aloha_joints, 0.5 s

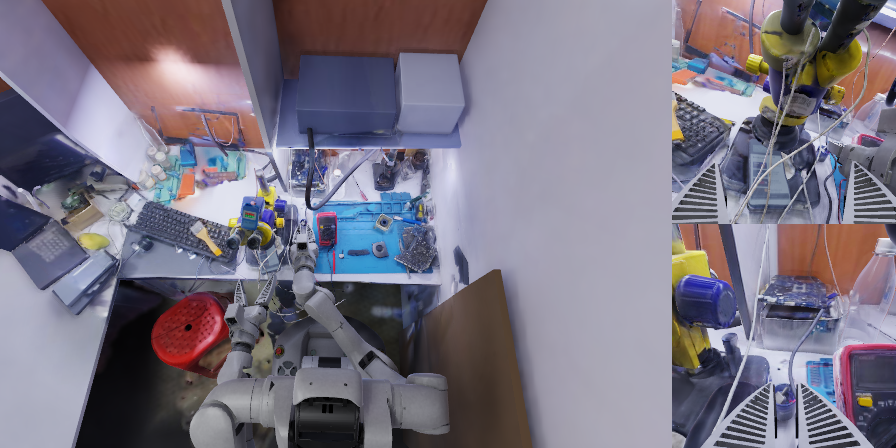R joints -47 8 -44 -101 17 -40 -47, 584 122 82, 88 10 -47, 12 -99 1, 20. L joints 125 -18 -8 -164 -17 24 -13, 342 258 177, 93 0 -37, 13 -94 32, 119. Camera 58 -6 1338, 40 0 -92, 4 -100 1
[2.174, -0.316, -0.144, -2.855, -0.291, 0.426, -0.228, 0.99, -0.819, 0.134, -0.768, -1.768, 0.298, -0.700, -0.817, 0.17]

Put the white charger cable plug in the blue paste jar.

[2.174, -0.316, -0.144, -2.855, -0.291, 0.426, -0.228, 0.99, -0.993, 0.068, -0.779, -2.042, 0.238, -0.810, -0.818, 0.31]
